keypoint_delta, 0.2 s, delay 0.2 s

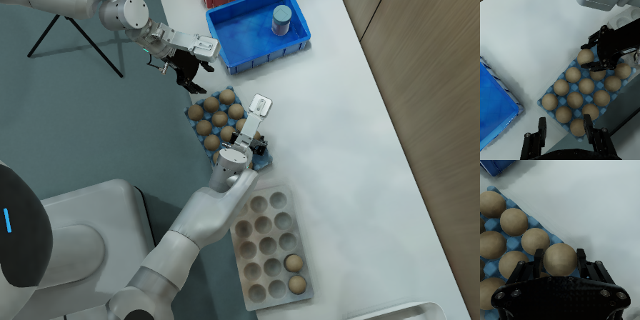R 31 1152 333, 22 81 53, 92 0 -38, 40. L -85 1028 439, 55 82 -16, -30 1 -95, 49. Camera 1230, 0 97 23, 100 0 0

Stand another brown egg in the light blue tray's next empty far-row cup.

R500524499503500498494500502 L500500500499500495502500504
